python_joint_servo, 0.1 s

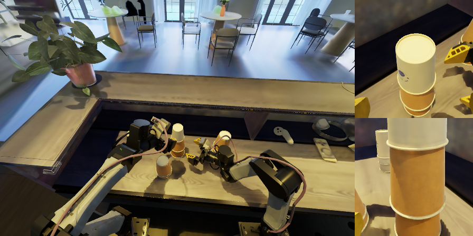R joints 33 112 39 67 -28 -3, 347 10 120, 48 87 -9, 88 -48 0, 91. L joints -21 65 57 -22 15 8, 324 139 263, 69 -54 -48, -61 -79 1, 84. Camera -80 76 811, 69 2 -73, 4 -100 1
right.servo_j([0.581, 1.949, 0.674, 1.175, -0.485, -0.046])
right.gripper.move(0.091)
left.servo_j([-0.369, 1.140, 1.003, -0.379, 0.255, 0.139])
left.gripper.move(0.084)

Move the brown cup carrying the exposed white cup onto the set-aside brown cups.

right.servo_j([0.645, 2.067, 0.840, 1.098, -0.407, -0.040])
left.servo_j([-0.426, 1.328, 1.048, -0.234, 0.191, 0.102])
left.gripper.move(0.083)
